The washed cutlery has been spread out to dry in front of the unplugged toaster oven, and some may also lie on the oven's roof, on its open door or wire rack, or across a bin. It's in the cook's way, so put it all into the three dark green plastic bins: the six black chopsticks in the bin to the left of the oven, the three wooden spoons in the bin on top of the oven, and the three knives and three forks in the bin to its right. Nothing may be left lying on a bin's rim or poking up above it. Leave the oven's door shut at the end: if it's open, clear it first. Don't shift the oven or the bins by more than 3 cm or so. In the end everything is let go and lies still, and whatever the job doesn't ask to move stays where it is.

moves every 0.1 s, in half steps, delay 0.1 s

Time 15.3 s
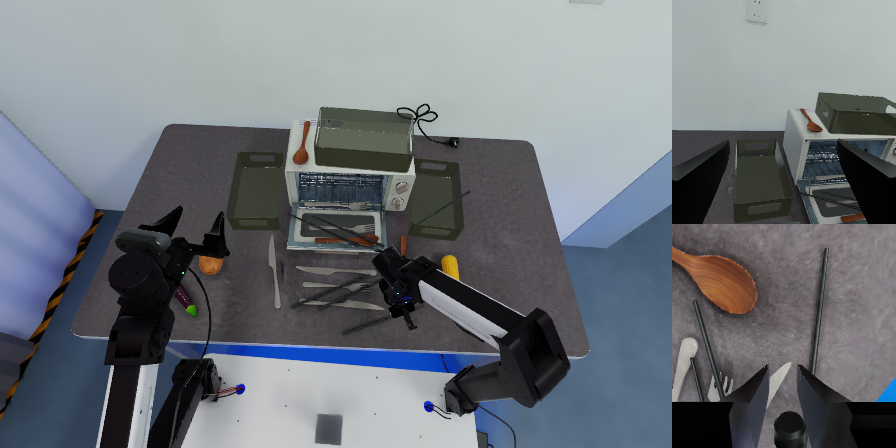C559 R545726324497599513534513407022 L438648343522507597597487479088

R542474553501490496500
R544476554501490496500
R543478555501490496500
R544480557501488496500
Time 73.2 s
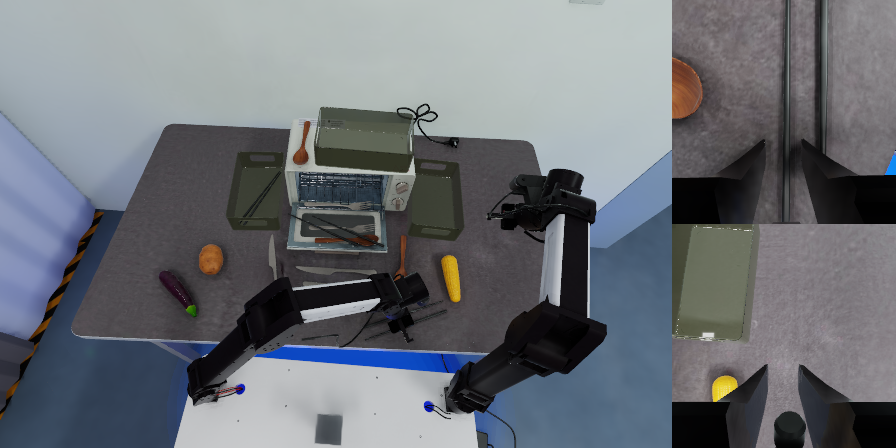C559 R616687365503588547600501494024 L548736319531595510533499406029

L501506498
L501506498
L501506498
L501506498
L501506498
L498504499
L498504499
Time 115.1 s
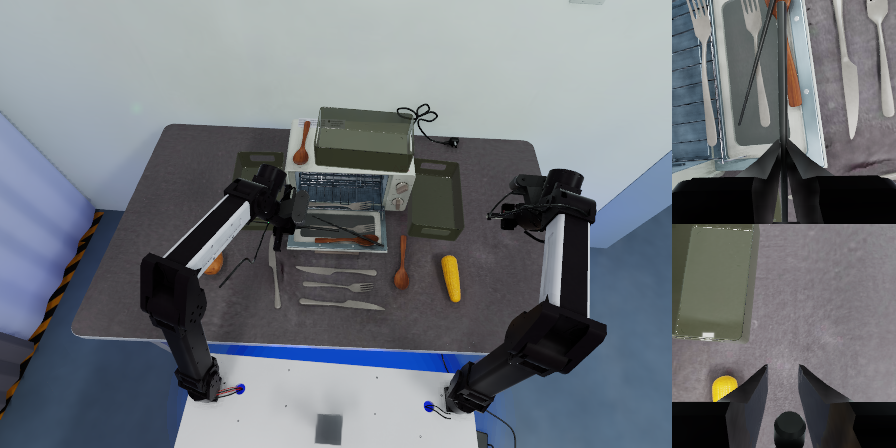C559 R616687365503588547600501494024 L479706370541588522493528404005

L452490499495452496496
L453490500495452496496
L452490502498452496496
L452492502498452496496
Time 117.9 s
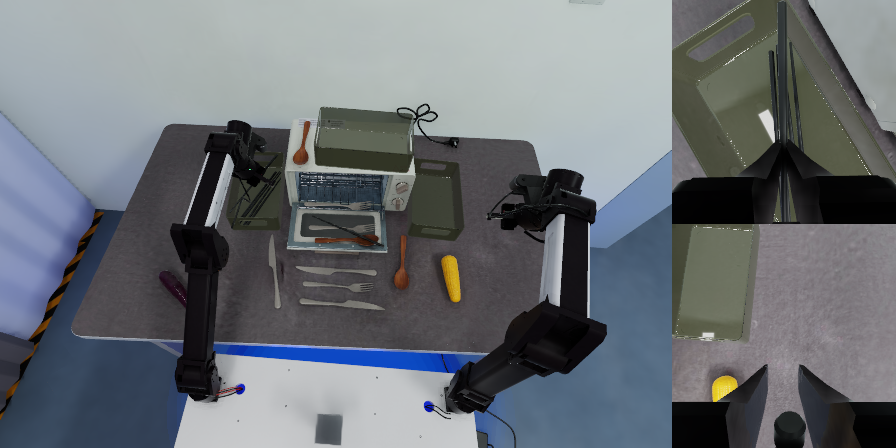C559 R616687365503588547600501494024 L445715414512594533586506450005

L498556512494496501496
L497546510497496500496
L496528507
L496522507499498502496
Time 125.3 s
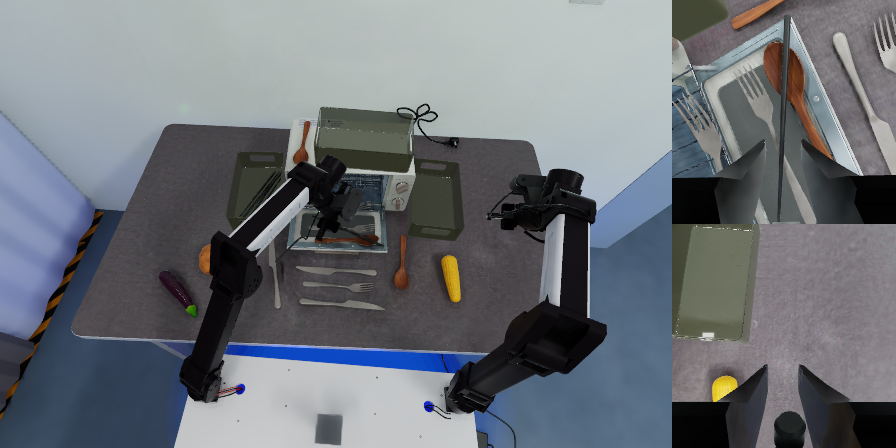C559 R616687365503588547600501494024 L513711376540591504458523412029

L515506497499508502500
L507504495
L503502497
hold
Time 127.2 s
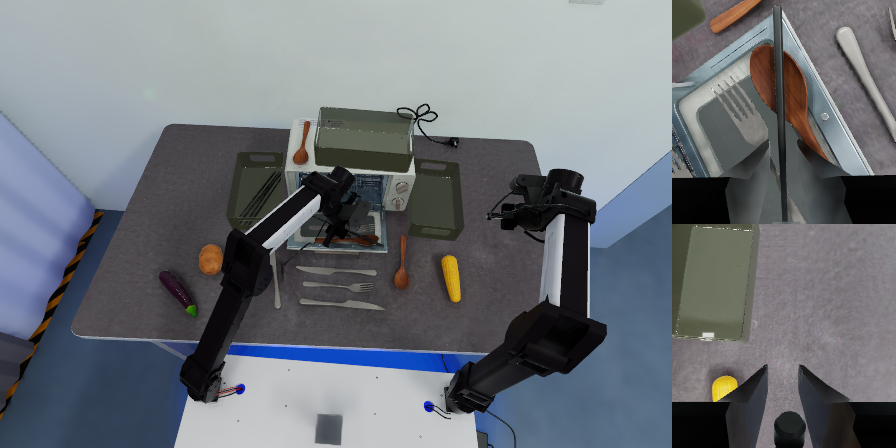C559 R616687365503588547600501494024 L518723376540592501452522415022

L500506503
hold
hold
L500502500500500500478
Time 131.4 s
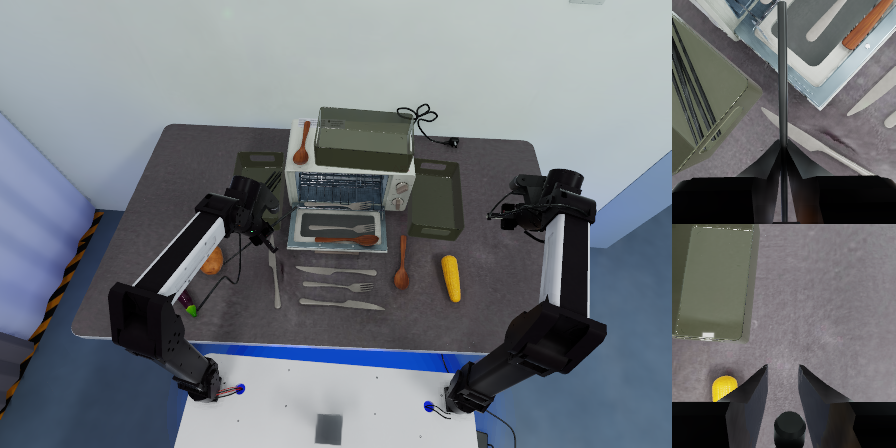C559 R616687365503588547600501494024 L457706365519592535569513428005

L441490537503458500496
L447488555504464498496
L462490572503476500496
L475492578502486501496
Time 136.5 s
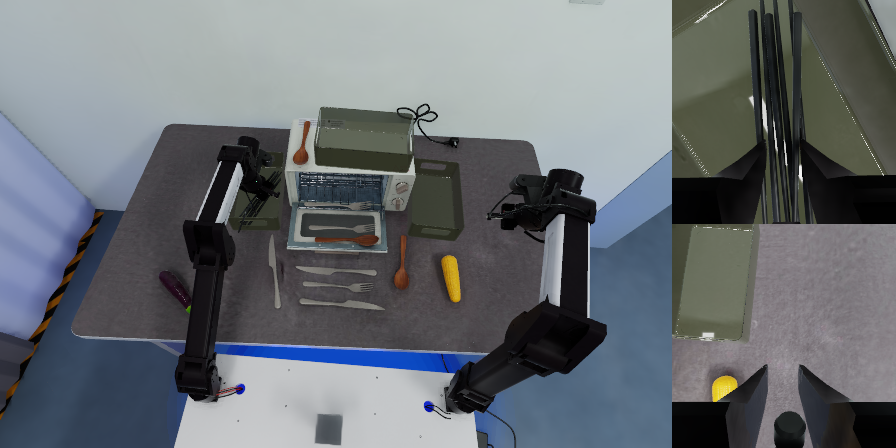C559 R616687365503588547600501494024 L446731414511596524587502451028

L505414478514492480500
L510388488522488474500
L516384493524486471500
L522392495518482471500
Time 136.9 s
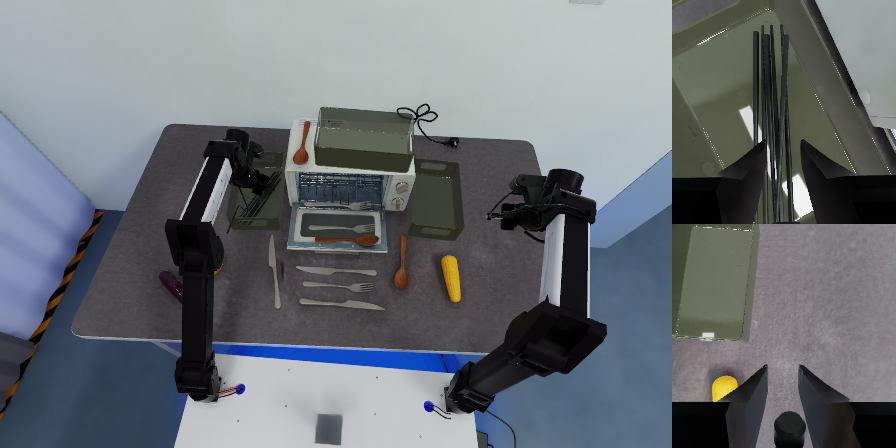C559 R616687365503588547600501494024 L447717409521593531590494456028

L528392500517478470500
L533394507517474470500
L540392512517472470500
L544400515514472470500
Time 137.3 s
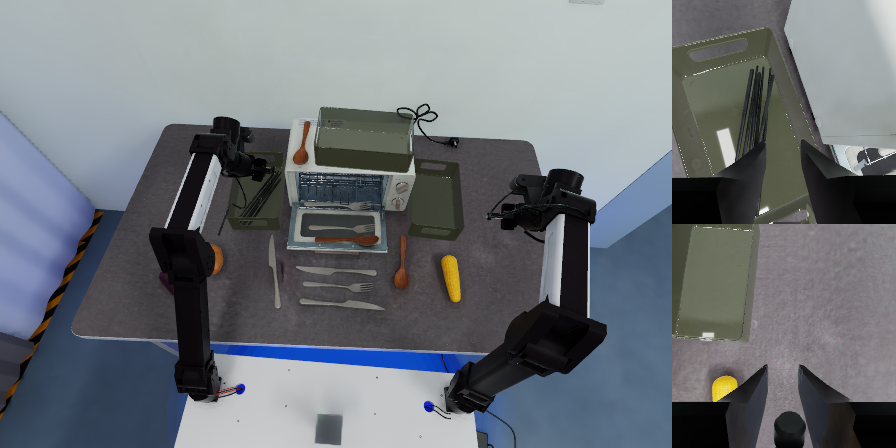C559 R616687365503588547600501494024 L452699409532584543593481469028

L549404516514472470500
L551422516513474472500
L556432517514474473500
L554448519513478477500
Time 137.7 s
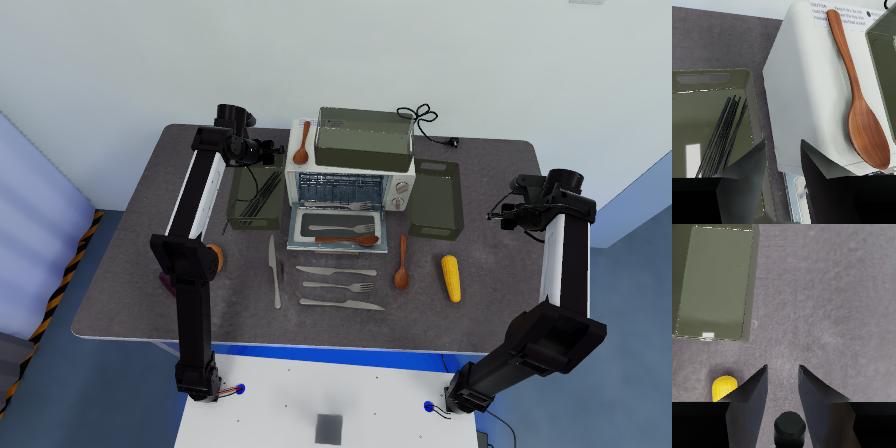C559 R616687365503588547600501494024 L462685411538575554593466483028

L544460518512480482500
L533470517510484488500
L517476514508488494500
L513478513508490494500
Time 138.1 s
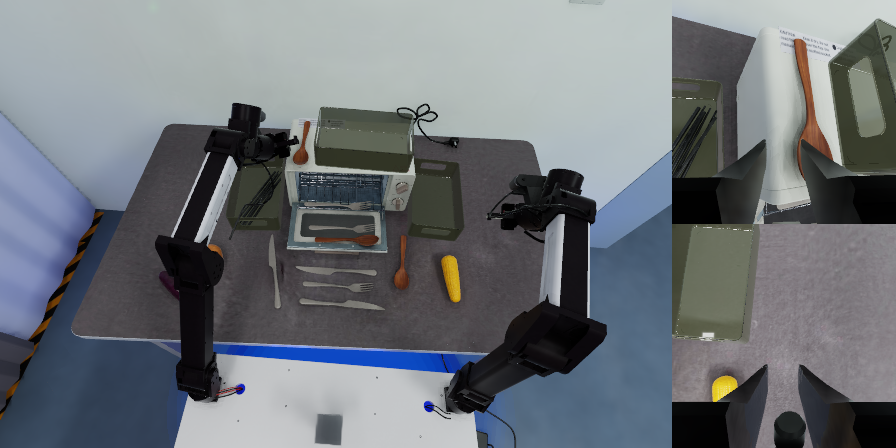C559 R616687365503588547600501494024 L471680413541569560589457489028

L513480513508490494500
L514482514507490495500
L514482511508492496500
L511486512508492496500
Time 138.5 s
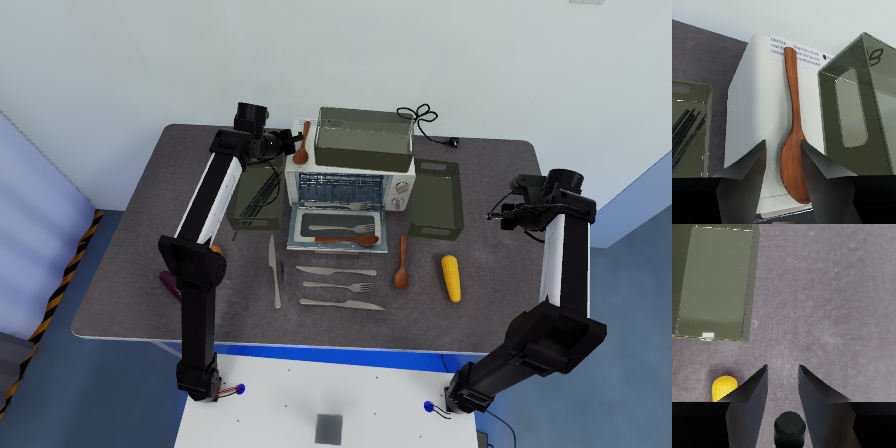C559 R616687365503588547600501494024 L475678414541566563588453492028

L508490512507492498500
L510482510508492496500
L507482511507492498500
L501484508506494499500
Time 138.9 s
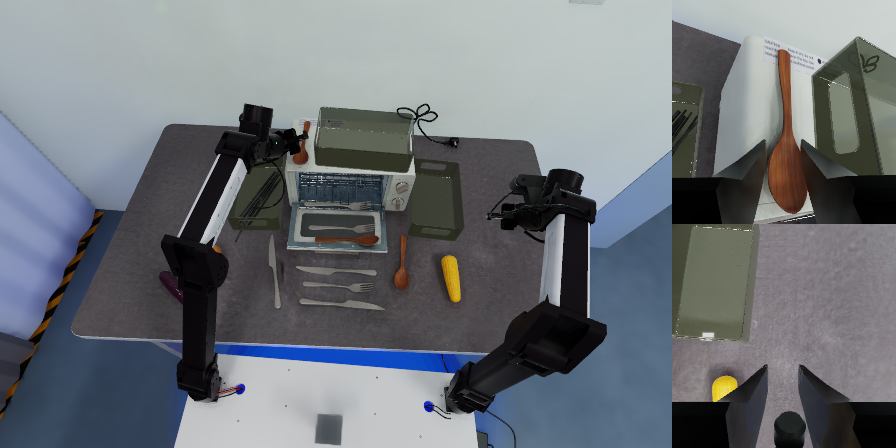C559 R616687365503588547600501494024 L478679415541564565587451494028

L496486507507496501500
L495492506504496501500
L495490506504496501500
L495486506506496502500
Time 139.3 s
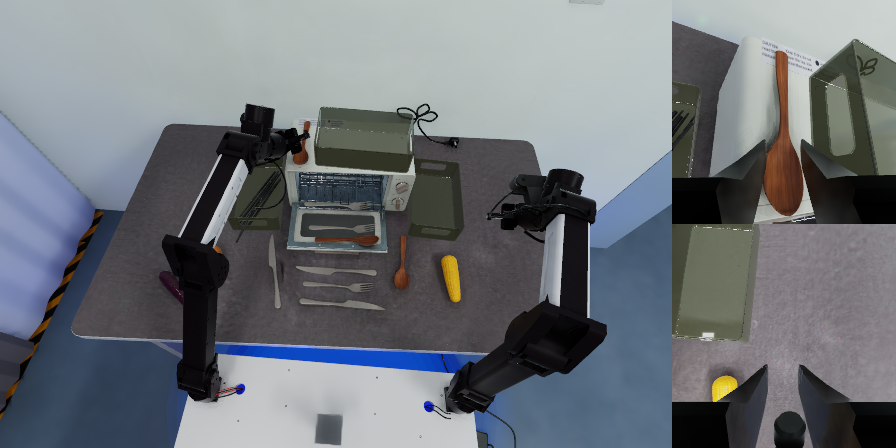C559 R616687365503588547600501494024 L478678415541564565586450495028

L493490505506498502500
L495490506506498502500
L495488506506498502500
L495484506506498502500
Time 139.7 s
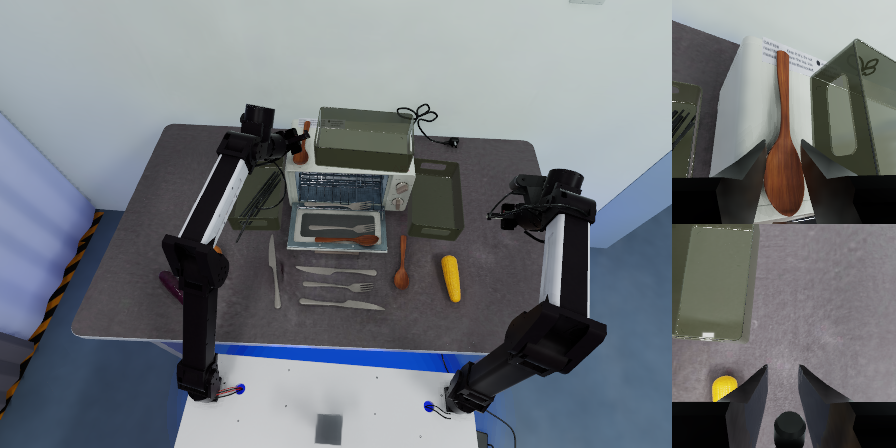C559 R616687365503588547600501494024 L478679415540564565587450495028

L495486506506498502500
L495488506
L495492506
L496494505
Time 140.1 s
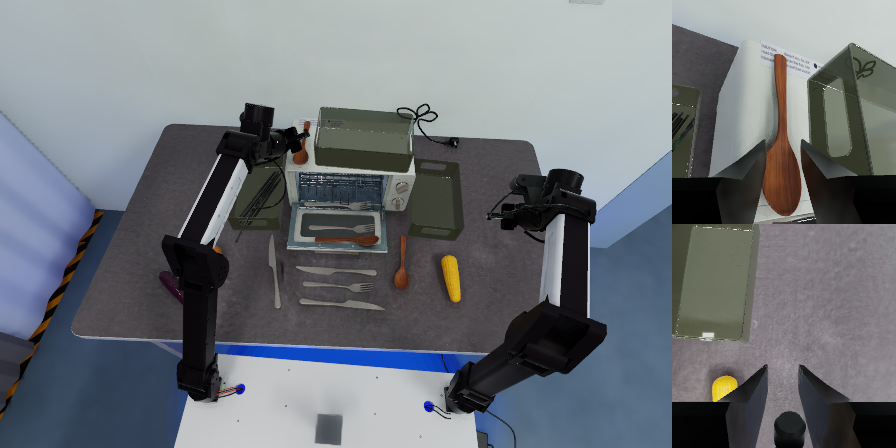C559 R616687365503588547600501494024 L478677415540563566586450495028

L495496506
L495496506
L495494506
L495494506
L495494506
L495494506
L496494505
L496494505
L497500510504500501495
L500508516504500501495
L505518525
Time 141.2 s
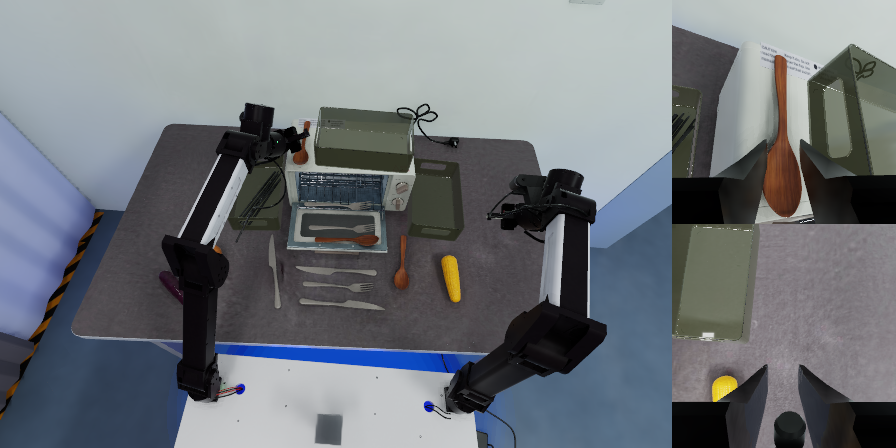C559 R616687365503588547600501494024 L478677416540563567587450495025

L508526528503502503500
L508522528
L506506518
L506502515
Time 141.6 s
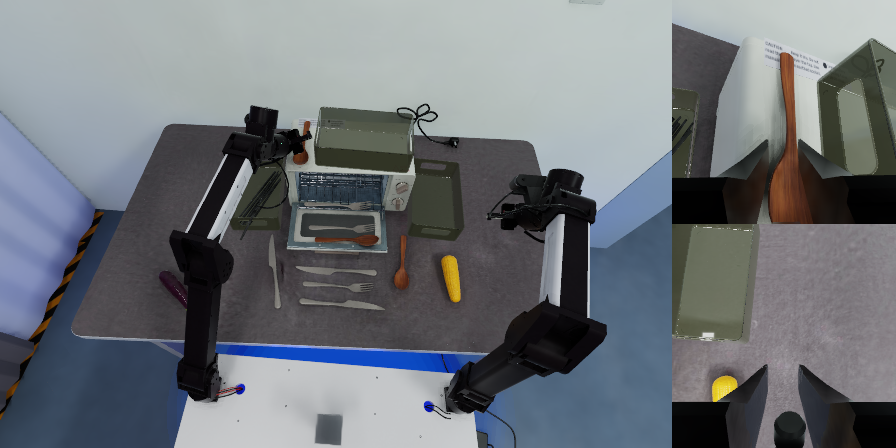C559 R616687365503588547600501494024 L479683420540564566587451495024

L507502514
L509506515
L509506515
L507504516
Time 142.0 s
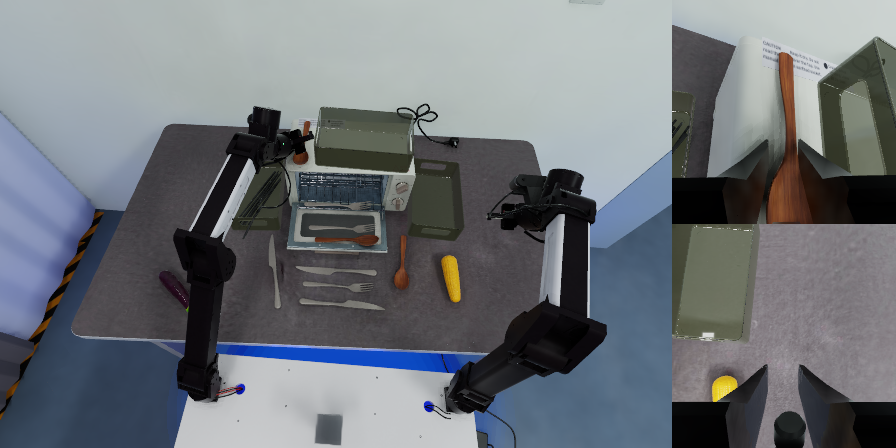C559 R616687365503588547600501494024 L481685422541563566587451494024

L506504515
L506506512
L502506507
L502506504
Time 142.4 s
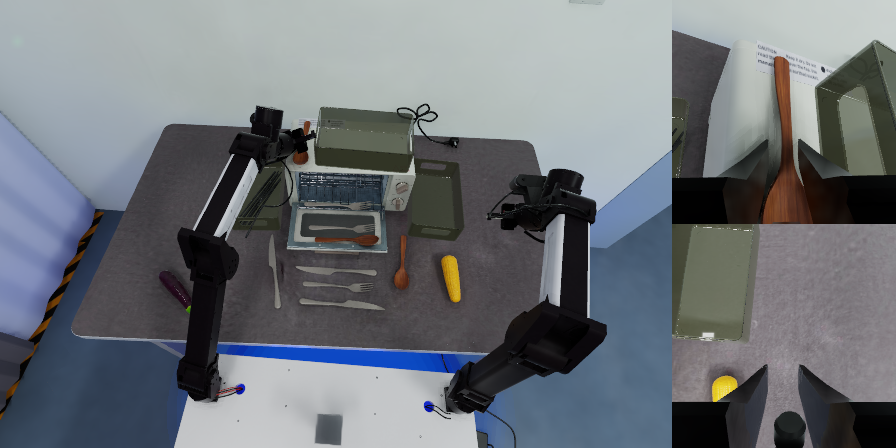C559 R616687365503588547600501494024 L482685423541562567587451493024

L500506503
L499506502
L499506502
L499506502
L499506502
L499506502
L499504502
L499504502
L500504500
L500504500
L499504502
L502508501
L504510501
L503510500
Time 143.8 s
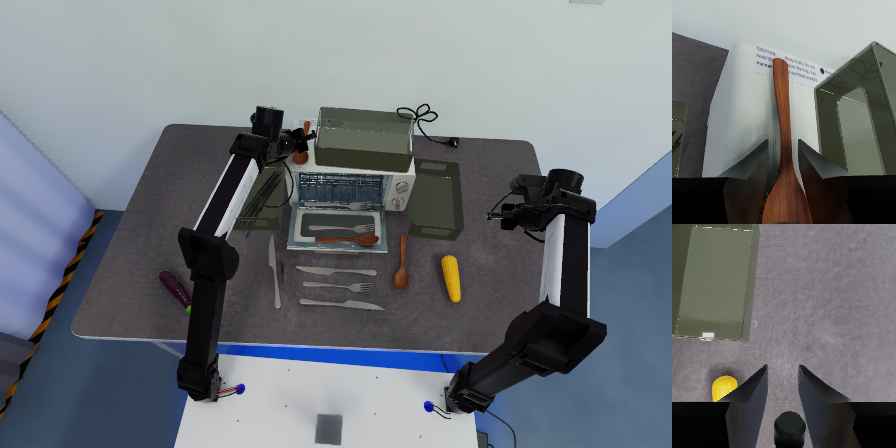C559 R616687365503588547600501494024 L482685424541561567587451492024

L501510498
L500510497
L500510497
L500510497
L500510497
L500510497
L500510497
L500510497
L500510497
L500510497
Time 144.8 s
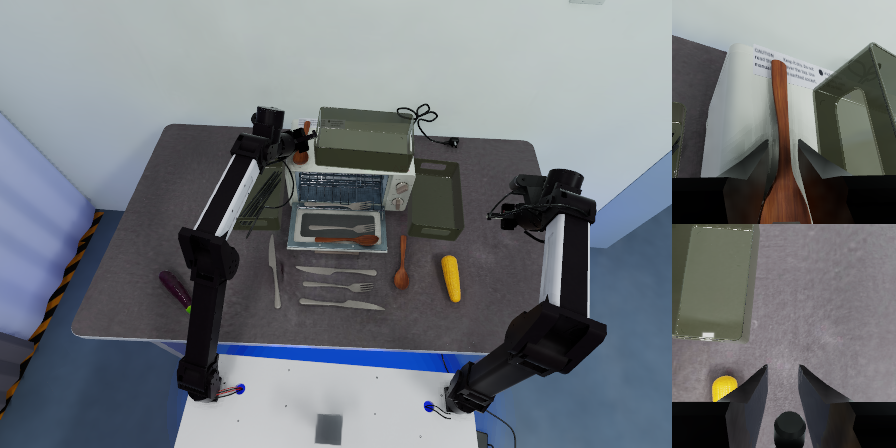C559 R616687365503588547600501494024 L483685424541561568587451492024

L500510497
L500508497
L500508497496500502476
L500510497496500502476
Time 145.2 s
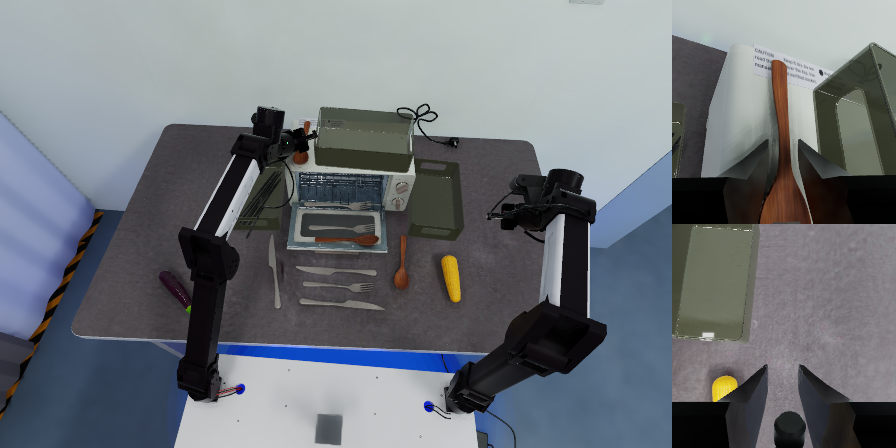C559 R616687365503588547600501494024 L482686424540562568587451493013

L501504498498500499488
L501504498498500499488
L501504498498500499488
L496498492
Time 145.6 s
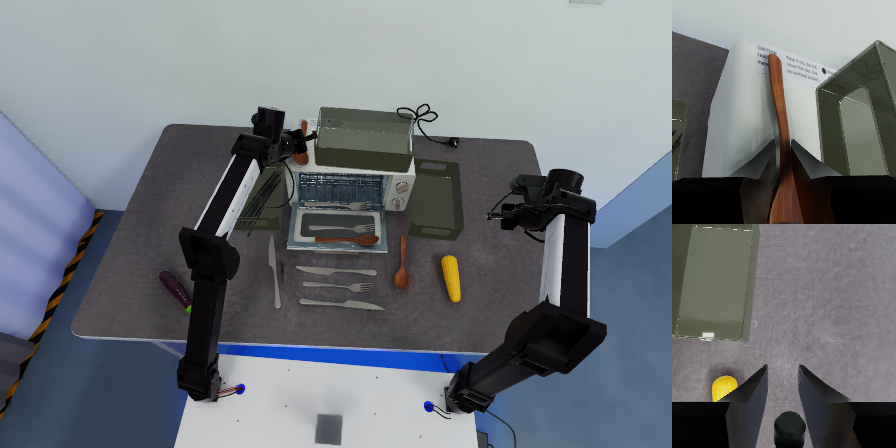C559 R616687365503588547600501494024 L482686424540562568587451493013

L493490486
L485478475
L475464467
L471452463
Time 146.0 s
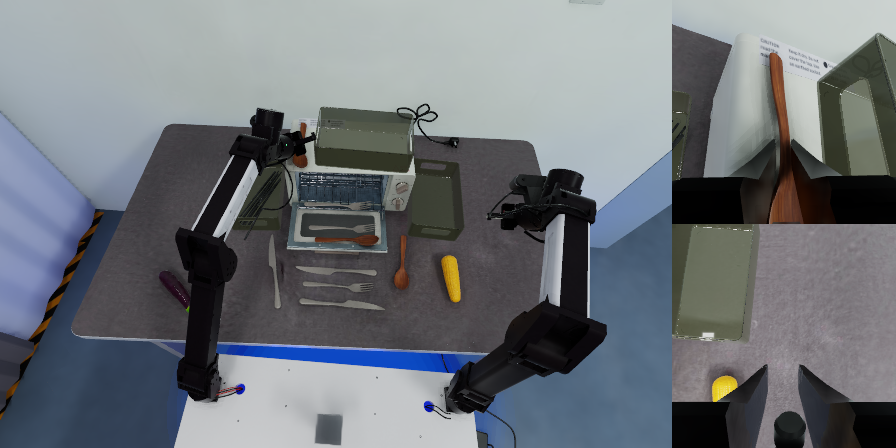C559 R616687365503588547600501494024 L481685419540565565587451495013

L471440466506502499490
L481448482508502499490
L494466495508502499490
L499480502507502498490
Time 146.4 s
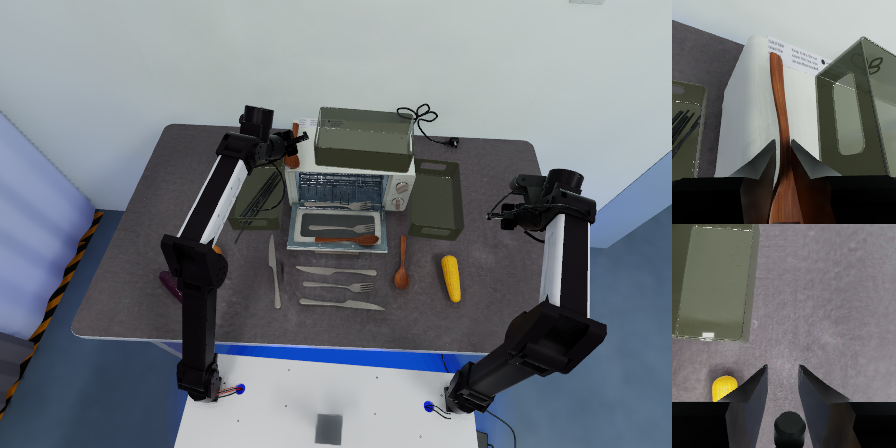C559 R616687365503588547600501494024 L477680415539565566587452496013

L500480503507502498490
L500476503507502498490
L500476503508502499490
L500476503508502499490
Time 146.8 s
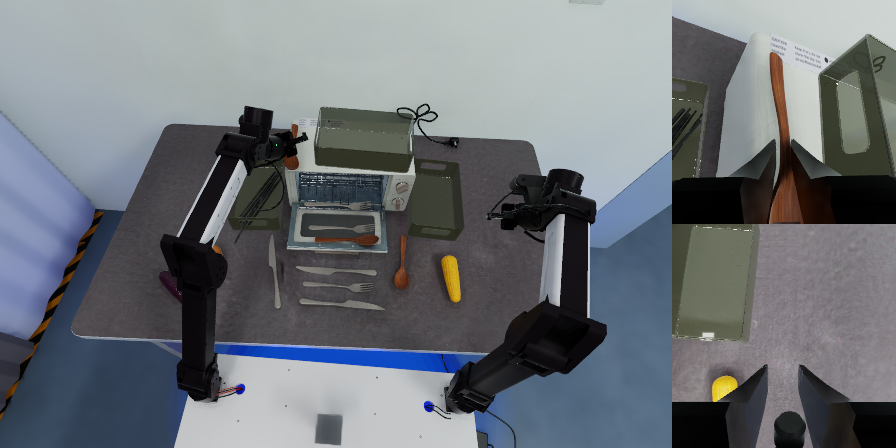C559 R616687365503588547600501494024 L476680415539565565588452496013

L500476503508502499490
L501474506510502498490
L501476506508502496490
L501474506508502496490
L500474503508502499490
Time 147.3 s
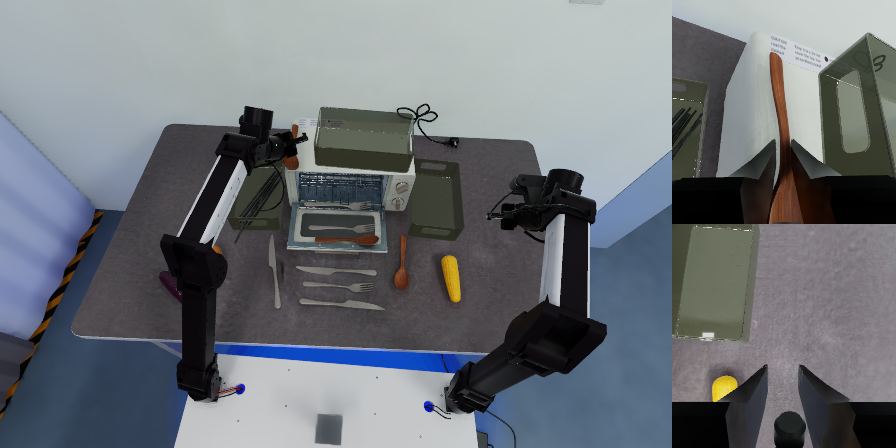C559 R616687365503588547600501494024 L477680415539565565587452496013

L499476504508500499490
L499478504508500499490
L499476504507500498490
L501474506508502496490
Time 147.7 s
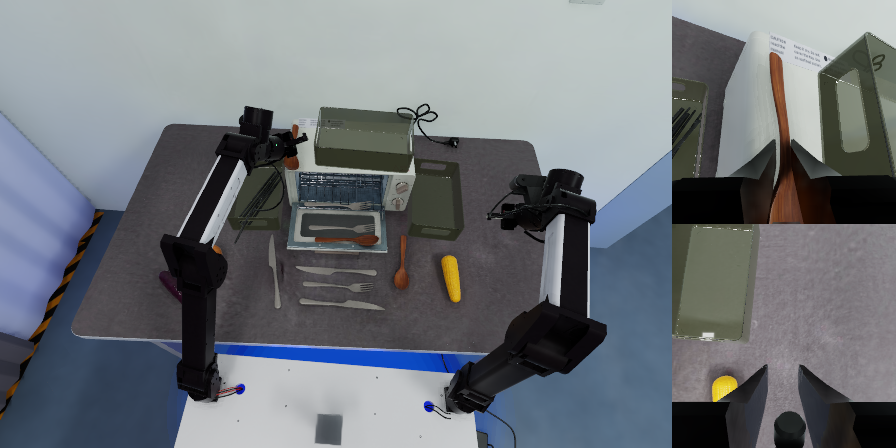C559 R616687365503588547600501494024 L477681415539565565588452496013

L501474506508502496490
L499478504508500499490
L499478504508500499490
L499478504507500498490
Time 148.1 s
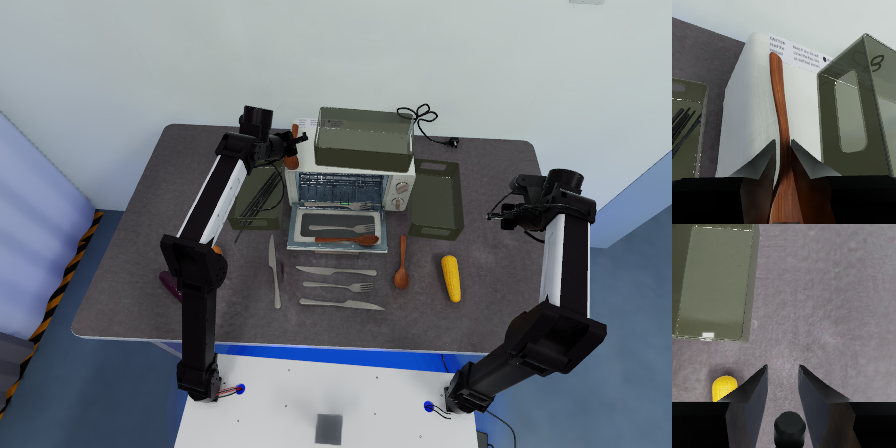C559 R616687365503588547600501494024 L477680415539565565587452496012

L501474506508502496490
L501474506510502498490
L499478504508500499490
L498478506508500499490
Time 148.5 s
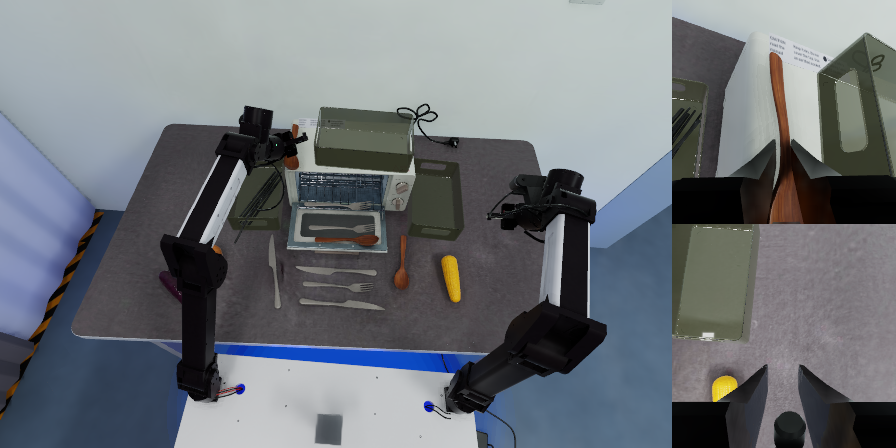C559 R616687365503588547600501494024 L477681415539566564588452496013

L501474506510500498490
L501474506510502498490
L501474506510502498490
L501472506510500498490
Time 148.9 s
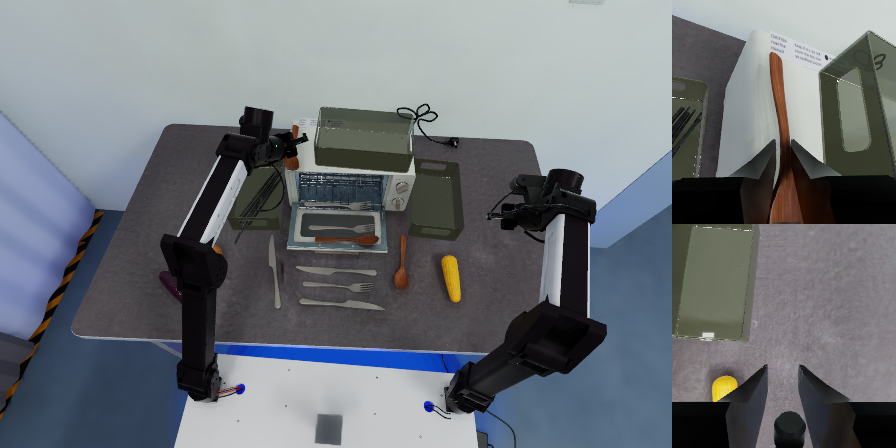C559 R616687365503588547600501494024 L477681415539566564588452496013

L499472504510500498490
L499468489510500498490
L499464473510500498490
L504460454514498499490
L508462442517496498490
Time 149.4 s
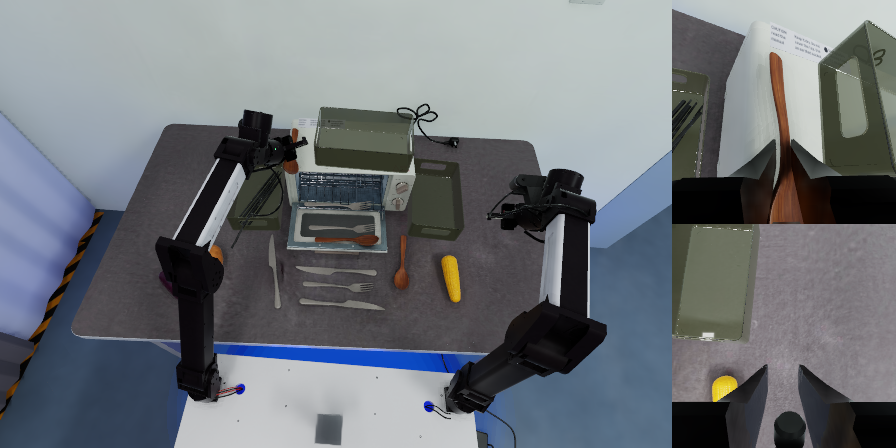C559 R616687365503588547600501494024 L477681410539566564588452496012

L513466436517494498490
L515468437517494498490
L517472439517494498490
L518474440515494497490
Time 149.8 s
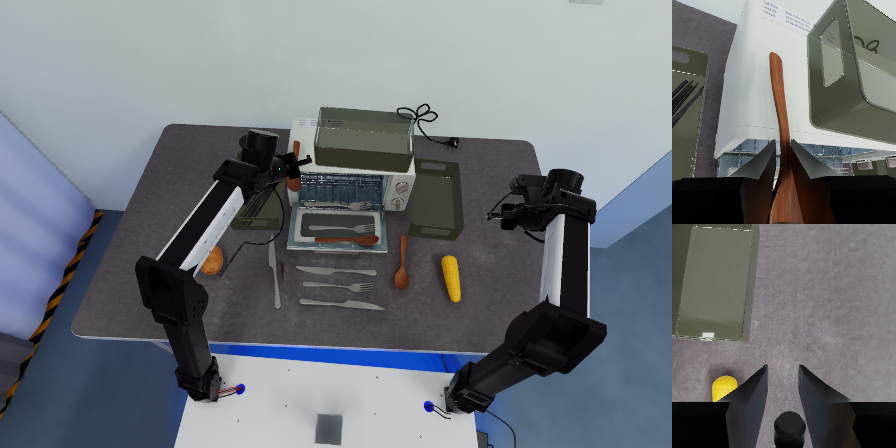C559 R616687365503588547600501494024 L480680394536564568589454496012

L521476440515494497490
L524478439515494497490
L530482442515496497490
L533484444515496497490
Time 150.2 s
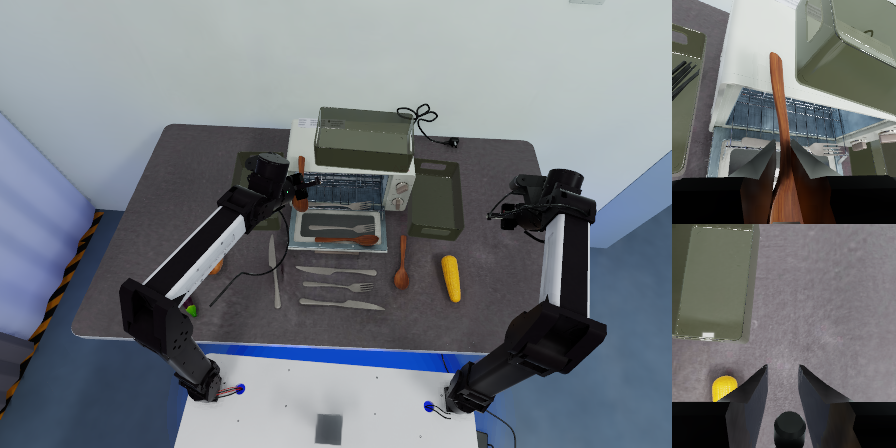C559 R616687365503588547600501494024 L485682381534562571590456496012

L536488449514498496490
L541490453512498494490
L546496460509498495490
L550500461509500495490
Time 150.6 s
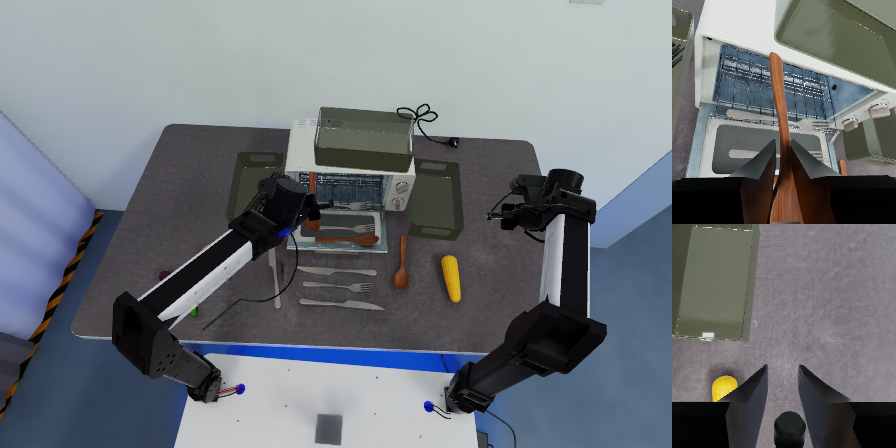C559 R616687365503588547600501494024 L492685371534561572590457494012

L550502464508502496490
L551502466508502496490
L552506471507502495490
L554514472505500494490
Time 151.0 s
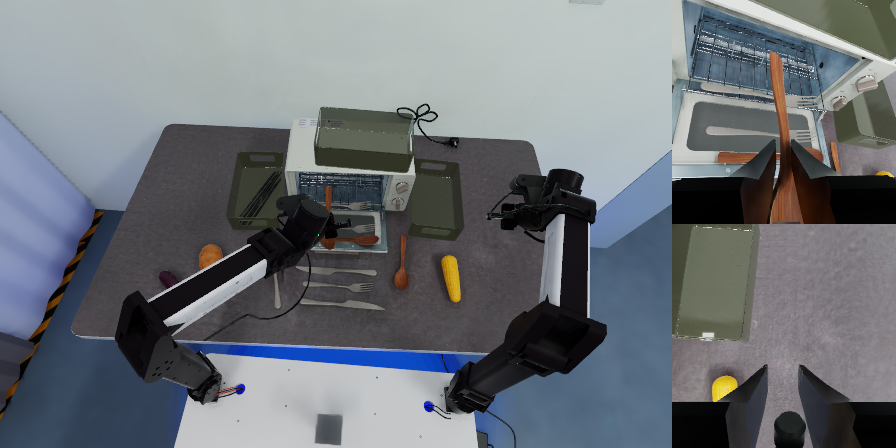C559 R616687365503588547600501494024 L503690362535561571591459490012

L556514473504502495490
L557512472505502494490
L556514473504502495490
L556514473504502495490
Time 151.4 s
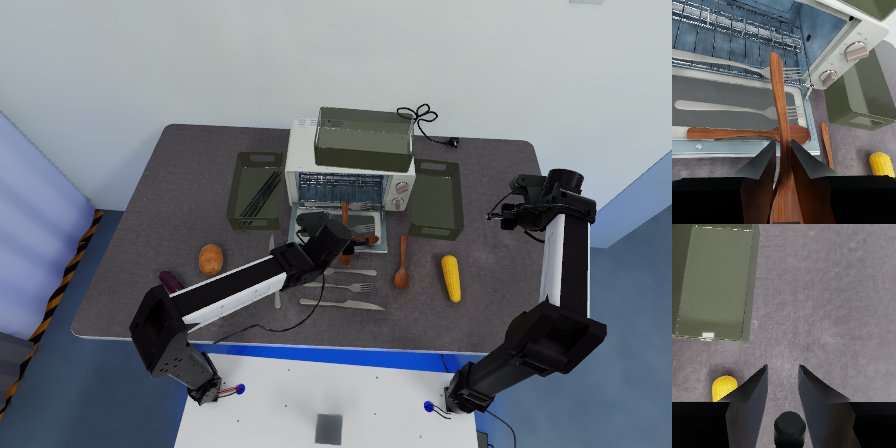C559 R616687365503588547600501494024 L514697355537562569591460488012

L557514474504502495490
L559512476504502493490
L559512476504502493490
L559512476504502493490
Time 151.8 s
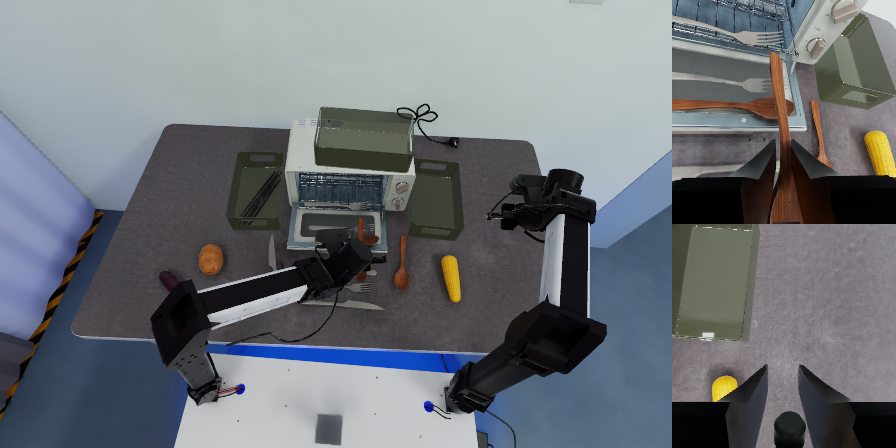C559 R616687365503588547600501494024 L522704349538564567591461486012

L561512475504502493490
L561512475502502494490
L561514475502502494490
L561514475502502494490
